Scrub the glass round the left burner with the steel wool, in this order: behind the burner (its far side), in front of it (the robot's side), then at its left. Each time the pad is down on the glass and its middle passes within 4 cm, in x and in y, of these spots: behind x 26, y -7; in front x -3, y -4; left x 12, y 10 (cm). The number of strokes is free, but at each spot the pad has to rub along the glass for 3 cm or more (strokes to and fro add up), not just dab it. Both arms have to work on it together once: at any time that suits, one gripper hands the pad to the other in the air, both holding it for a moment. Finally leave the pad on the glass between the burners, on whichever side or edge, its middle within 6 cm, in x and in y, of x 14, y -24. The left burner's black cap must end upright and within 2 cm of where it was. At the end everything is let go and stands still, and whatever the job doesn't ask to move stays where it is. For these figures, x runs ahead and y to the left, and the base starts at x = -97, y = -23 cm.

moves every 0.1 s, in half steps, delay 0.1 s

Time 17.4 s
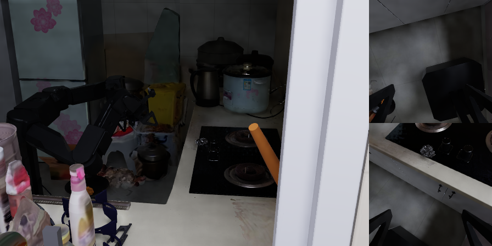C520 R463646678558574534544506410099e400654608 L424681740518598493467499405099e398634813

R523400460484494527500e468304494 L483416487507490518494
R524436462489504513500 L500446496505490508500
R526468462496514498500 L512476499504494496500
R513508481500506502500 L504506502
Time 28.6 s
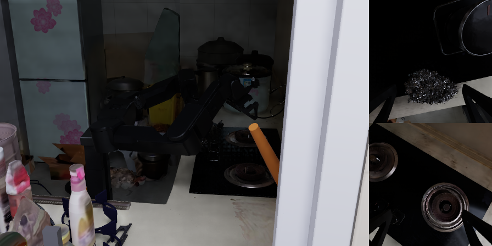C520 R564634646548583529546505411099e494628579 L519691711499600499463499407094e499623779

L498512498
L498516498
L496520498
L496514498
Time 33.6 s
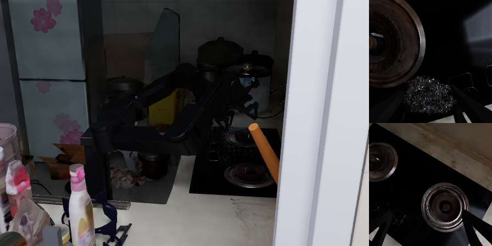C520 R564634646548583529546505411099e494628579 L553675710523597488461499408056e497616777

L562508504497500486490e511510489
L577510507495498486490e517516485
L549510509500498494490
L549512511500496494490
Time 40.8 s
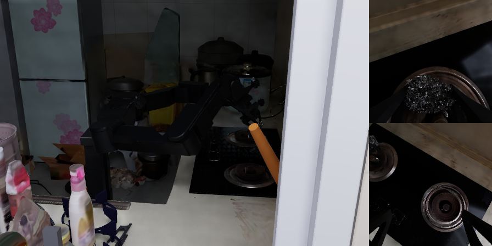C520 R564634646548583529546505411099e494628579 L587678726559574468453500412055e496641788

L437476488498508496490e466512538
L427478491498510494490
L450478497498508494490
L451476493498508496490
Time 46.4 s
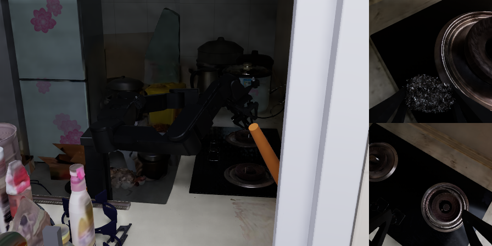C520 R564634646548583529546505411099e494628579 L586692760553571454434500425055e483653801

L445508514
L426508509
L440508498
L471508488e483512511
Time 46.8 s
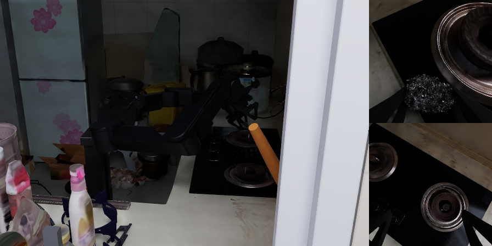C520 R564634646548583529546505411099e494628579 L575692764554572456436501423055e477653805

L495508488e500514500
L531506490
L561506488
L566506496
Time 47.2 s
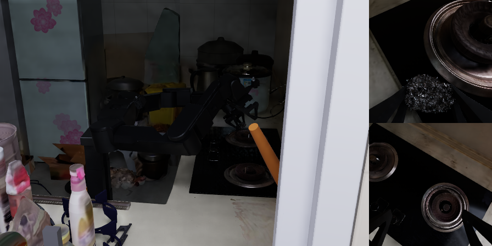C520 R564634647547583529546505411099e494628579 L577692762552571453434500425055e477654805

L556506505500494502490
L553506509502494502490
L540484505502494502490
L520462505
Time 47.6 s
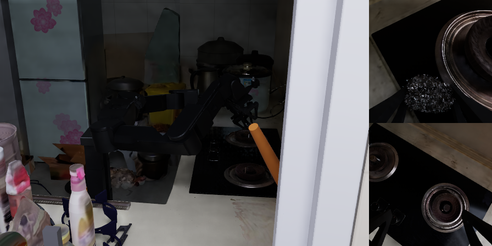C520 R564634646547583529546505411099e494628579 L585692761551573455434500425055e485654799

L510424505
L514388505
L518404503496498492490
L516446501496498492490e504494496
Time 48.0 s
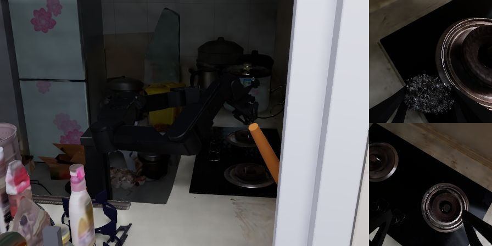C520 R564634646547583529546505411099e494628579 L585680762551574456435500424055e486651799

L510482499e506506496
L512486495
L512482497
L512480499
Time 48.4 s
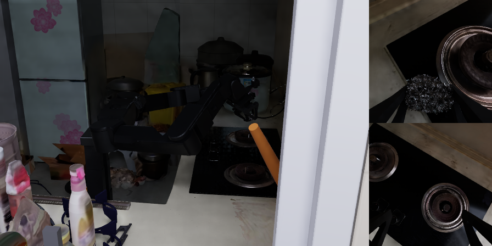C520 R564634646547583529546505411099e494628579 L586681762551574455435499424055e486651798

L508482499
L506482500
L504490500
L502496498
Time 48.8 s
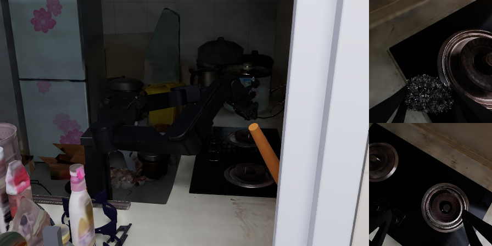C520 R564634646547583529546505411099e494628579 L587678762552573455435499424055e487650798

hold
hold
R498502502500498496500 L498498494
R496504504499494492500 L497496488498500500490
R491510509497484484500 L492494474492504501490
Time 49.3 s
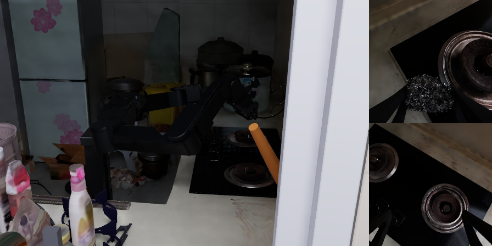C520 R564633647550581531549502413099e493628578 L587678762553572455436498423055e487650798

R487520511495478480500e476494471 L485492459490508503490
R483526513495476478500e472492468 L480490443488510505490
R480522505489476477500 L477492429486510505490
R477508515492472472500 L473494422484512505490
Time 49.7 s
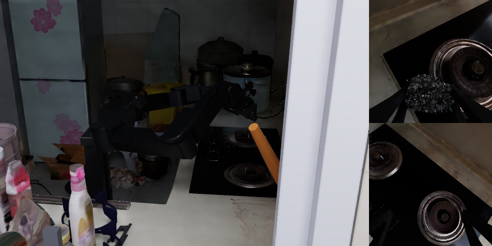C520 R562636650558572538563490423099e490629573 L585674753550568446434489426055e487651798

R479514517494474474500 L469496418484514505490
R479526515495474478500e487520477 L471494422484514507490
R481526517494474476500e487520479 L471492420482514507490
R481524513492476474500 L473492422482512505490e509528491
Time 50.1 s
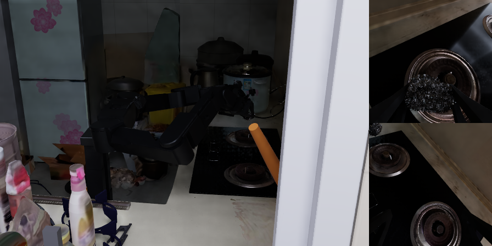C520 R559636653563562546572476435099e487632569 L581671741544563436431479431055e488653797

R479534515493474478500 L469494422484514505490e509530491
R481536515493474480500 L469494420482514505490
R483532513493474478500 L469490422482512505490
R481530513493474478500 L469490424482512507490
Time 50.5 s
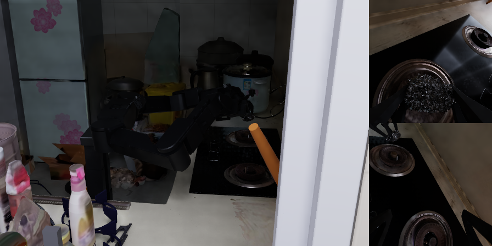C520 R555639657564551558577457453099e485635565 L577667726537555425428467439055e491657794

R481532513493476480500 L469492424484514507490
R483530515495476478500 L469492424484514505490
R481530515495474478500 L469492424482512505490
R481532513493474478500 L467494426482512507490
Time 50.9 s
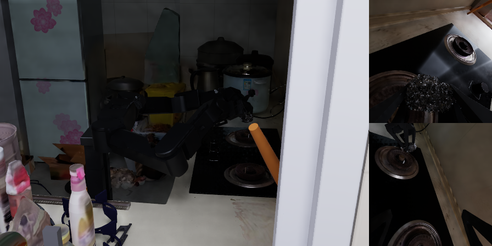C520 R553642660561542567575443467099e484638564 L574664714532547418426458447055e493659792

R483528513495476478500 L467492426482512507490
R483528519495476480500e504534498 L467490426482512505490e517534477
R483532523495474480500e508534501 L465492426484514505490e516536473
R501528544499478482500 L467494428484512505490
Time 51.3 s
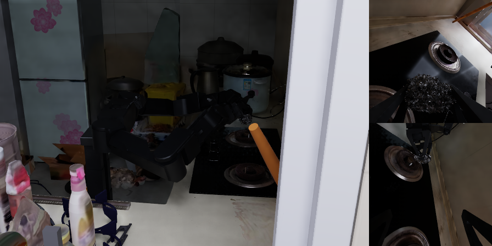C520 R550647663555534576567427485099e485643564 L569660700525537410425449459055e497663787

R518530559497484486500 L470492436484510505490
R518530567499486492500 L473494452488510505490
R526534562500494500500 L475498456490510505490
R536538560 L477498455488508505490
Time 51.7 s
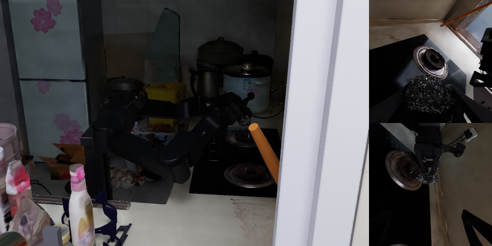C520 R553650672552531580562423489099e489646569 L567658691520530407424444466055e499666783

R538536564 L475498454488508505490
R525530548 L478502465494508502490
R522528537 L483504483
R524526532 L490504495
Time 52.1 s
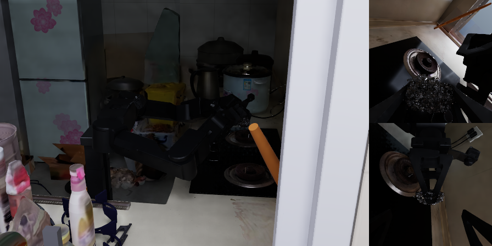C520 R558653680552531580563423489099e495647576 L565657685517526405424441471055e501668781

R523528539 L490506495e498516498
R516526535e522522535 L490504497e498516498
R514522527e518520527 L489506493
R512516525 L489510493
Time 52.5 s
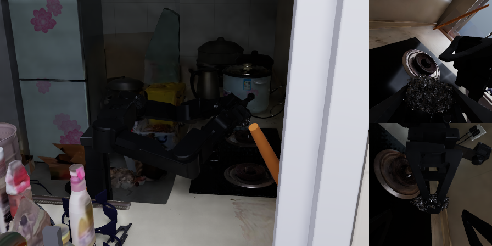C520 R562657686551532580564423490099e499648581 L564656685516525404424441472055e501669780

R510508523 L492510495
R509508521 L494508498
R510510523 L498506498
R509512521
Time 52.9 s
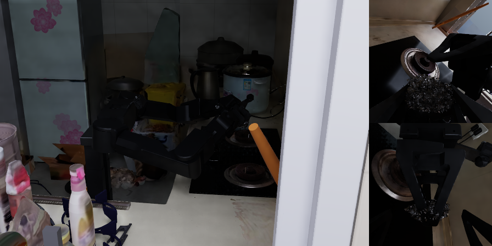C520 R563657688552532579563423490099e500649583 L563657685516525404424441472055e501669780

R505510518500498502460
R503510514500498502460
R503510512500500502460
R499510512500498500460
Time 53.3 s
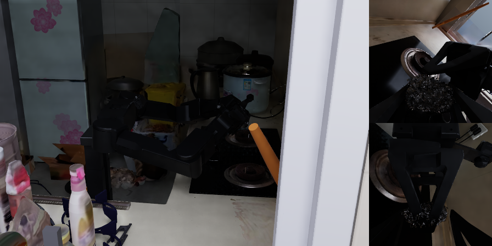C520 R564657688551532580564423490046e500649584 L564657685516525404424441472055e501669780

R499508514500498500460
R501506512500500500460
R499506512500500500460
R499506510500498500460
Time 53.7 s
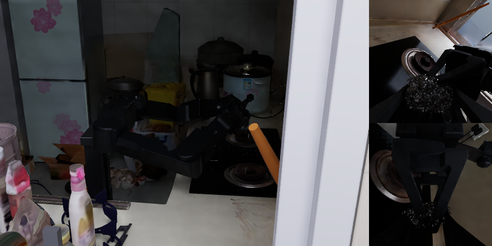C520 R564657689551532580564423490042e501650584 L564657685516525405424441472055e501669780

R499504510
R499506510
R499506510
R499506508
R499504508
R499504508
R499504508
R499504508
R499506508 L498500498498500500530
R499504508 L498500498498500500530
R499504508 L496502498500500500526
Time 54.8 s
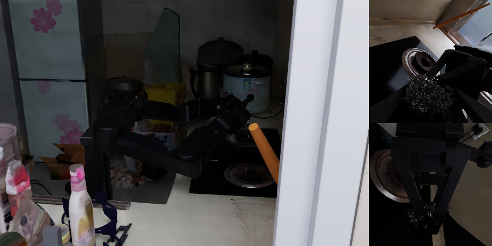C520 R564657690551532580563423490042e501650585 L564657685516525405425441472080e501670780

R498506502 L498500500500500500507
R500506496
R500504496 L502498504
R500504496 L502498504
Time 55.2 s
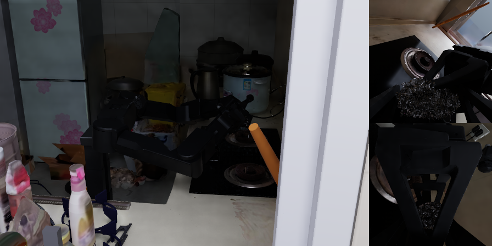C520 R564658690551532580563423490042e501650585 L563657684516525404424441472083e501670780

R499502482 L501494514
R496504468 L500490524
R496508442498506506490 L495478546
R495512426497510512490 L493468571
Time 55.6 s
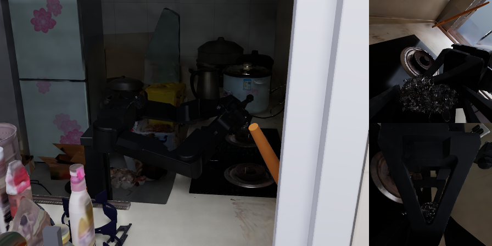C520 R564660684551535578566425490042e499650582 L562656689514525404425440473083e499669783

R492504446499506508490 L498470560
R496506474497508512490 L496468556e480502525
R496510494495510518490 L490464561e478504524
R502506498495510516490 L492464563
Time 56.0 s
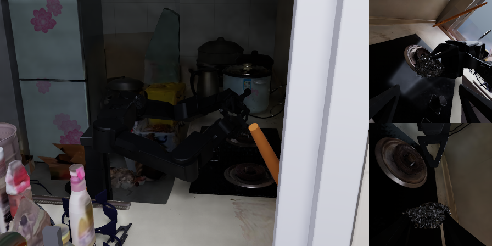C520 R564663678553542574572432487042e497650579 L561650698514525404424441473083e495668788

R506506502495512516490 L495474571
R510506505495514518490 L493472573
R507500512495510516490 L497470570e477504522
R513498509493512518490 L503480546e489512509
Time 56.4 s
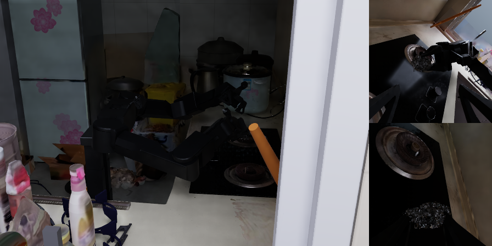C520 R565669677552554567581443483042e499650581 L557645710514526404424441473083e491668792

R516498507493518522490 L507492520
R520500507491520523490e518490535 L509510509
R517506509492518525490e518492537 L507508508
R517504511496518526490 L507504508
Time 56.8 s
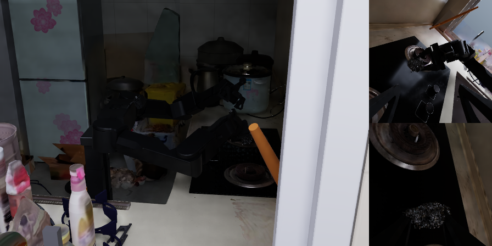C520 R567674678547570554588461474042e502648588 L558644712515524404424441473083e490668793

R518504507494520526490 L507504508
R520502505492520525490 L507504508
R520502507492520525490 L506504506
R519502509492520525490 L504502504e502512494
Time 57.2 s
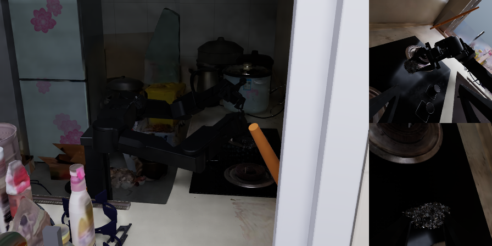C520 R570680678537583542590478462042e506648595 L558644713516525405424441472083e490669793

R520504507492520525490 Le504512494
R520504507492520525490 L500498496
R520502505492520525490 L498500494
R520502507492520527490
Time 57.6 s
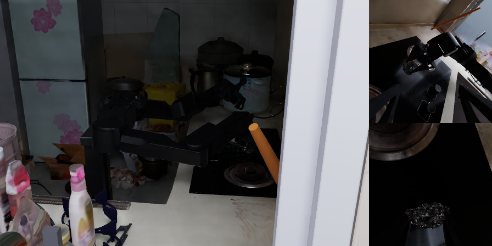C520 R572685678524592531587494451042e509646604 L559644713516525404424441472083e490670792

R522502505492522525490
R518492505497514512490e505460538
R510492503e499460516
R511490491496502494490
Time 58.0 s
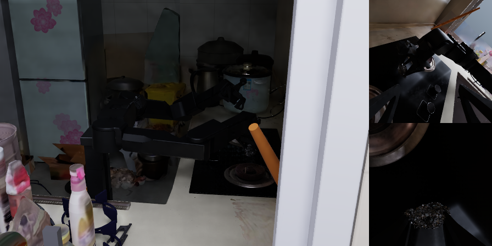C520 R574688679517595527584501445042e510644610 L559644713516525404424441472083e490670792

R506496496
R504500496
R504504496
R502508498e498482504
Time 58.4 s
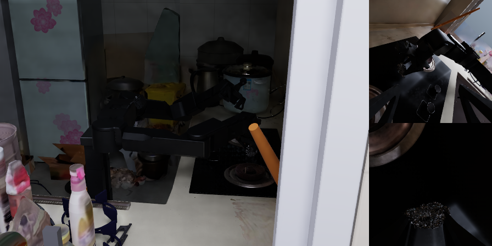C520 R574689680518594529584501445042e510641611 L558644713516525404425441472083e490670792

R502510498e498480504
R501506488
R501504492
R499502492
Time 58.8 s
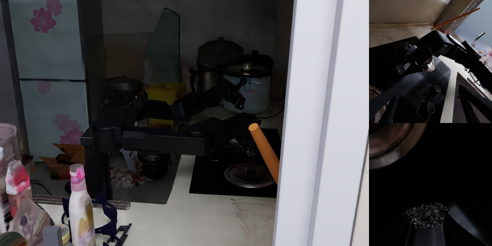C520 R575689680518594529584500445042e510640612 L558644713516525404425441472083e490670792

R499502492
R499504492
R499502492
R499502492
R499502492
R499502492498500500536
R499502492498500500536
R499502492498500500531
R502494496500500500511
